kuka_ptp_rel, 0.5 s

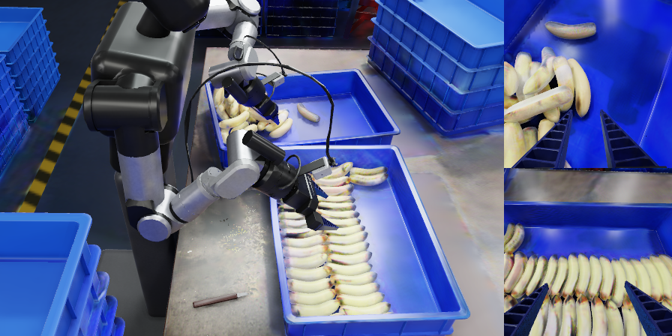R joints -11 -8 -7 -138 -13 87 -92, 440 -225 154, 80 10 -59, 13 -99 0, 103. L joints -63 59 -78 -141 35 109 -45, 316 237 88, 49 37 -79, 62 -78 2, 39. Camera 243 -1012 1001, 0 74 -67, 100 1 2

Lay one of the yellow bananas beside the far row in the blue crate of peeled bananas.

L: PTP_REL {A1 -2.26, A2 -2.03, A3 -4.25, A4 1.14, A5 1.10, A6 -1.27, A7 -4.47}
L: GRIP(39.4)
